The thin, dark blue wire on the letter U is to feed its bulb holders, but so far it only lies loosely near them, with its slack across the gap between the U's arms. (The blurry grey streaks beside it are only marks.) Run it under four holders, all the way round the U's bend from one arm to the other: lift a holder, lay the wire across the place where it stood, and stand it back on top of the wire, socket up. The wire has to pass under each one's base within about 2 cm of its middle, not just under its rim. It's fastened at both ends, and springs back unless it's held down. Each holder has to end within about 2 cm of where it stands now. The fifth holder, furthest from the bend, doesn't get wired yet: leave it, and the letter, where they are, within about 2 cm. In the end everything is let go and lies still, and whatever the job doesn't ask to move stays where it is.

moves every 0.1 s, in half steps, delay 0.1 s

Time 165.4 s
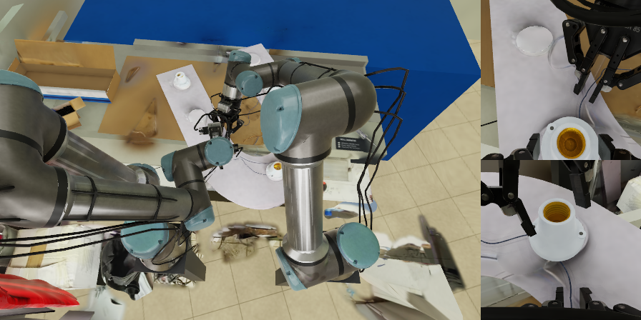C563 R489730393481587454408500539021 L485722374491587549598500517066

R500500500500502500480 L500500500500500502460
R500502500500502500480 L500500500500500502460
R500502498500500500480 L500500500500500502460
hold
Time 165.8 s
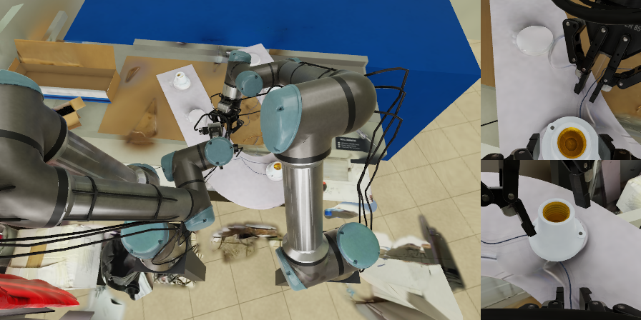C563 R489730393480587454408500539015 L485722374491587549598500517062

R502502498500500500492 L502498500500500500460
R502496498 L502498500500500500460
R502496498 L502498500500500500460
R502496498 L502498500500500500460
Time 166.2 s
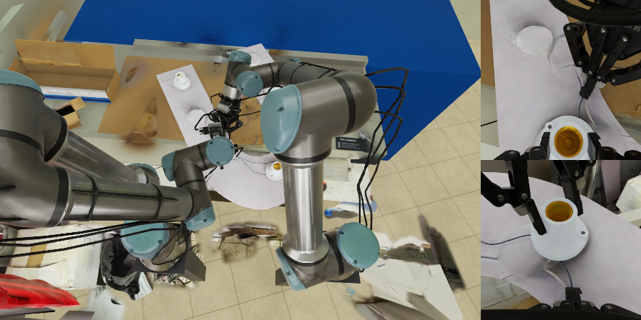C563 R489730393480587454408500539001 L485722374491587549598501517043

R501494496498498500500 L500488498
R499490496498494500500 L501476496
R497490496500492500500 L501468494
R494488497500492500500 L501462492
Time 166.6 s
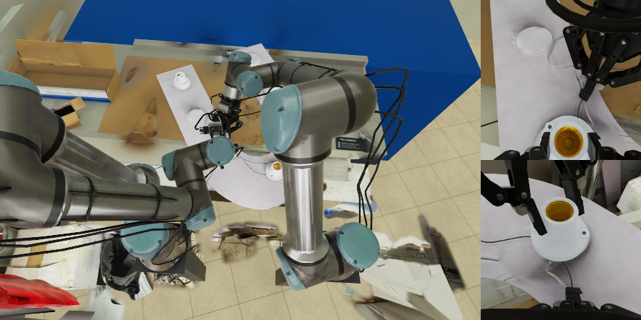C563 R489730393481586454408500539001 L485721374491587549598501517043

R495490495500492500500 L499462492
R497490496500492500500 L499464492
R497490496500492500500 L499466492
R497490496500492500500 L499470494
